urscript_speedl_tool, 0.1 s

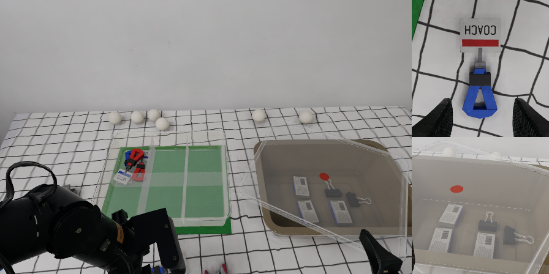R 293 401 163, -10 33 94, 99 -3 12, 100. L -118 473 144, 20 98 8, 35 1 -94, 40. Camera 546, -2 73 69, 100 3 0

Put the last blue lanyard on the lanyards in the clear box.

speedl(in_tool([0.000, 0.000, 0.000, 0.00, 0.00, 0.00]), a=5) # right
rq_move(0) # right
speedl(in_tool([0.035, -0.009, 0.071, 0.00, 0.00, 0.00]), a=5) # left
rq_move(151) # left
